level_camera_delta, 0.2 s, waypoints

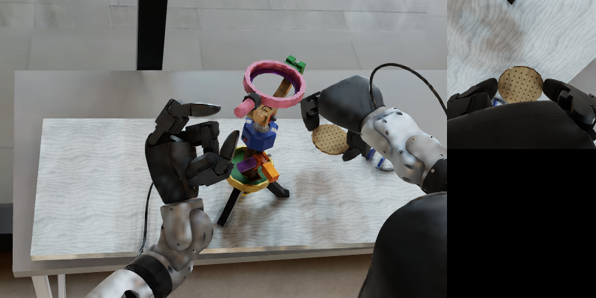R 260 676 574, 1 100 0, -68 0 73, 59, tips -24 63 126, -23 131 118, -53 60 56. L 71 508 444, 66 -72 19, -66 -45 60, 28, tips 2 64 128, 2 99 131, 42 40 58. Camera 780, 11 78 62, 99 -14 0

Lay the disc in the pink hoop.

R507475479500490510457i500500500m500500500 L500500500500500500505t500501500i500499500
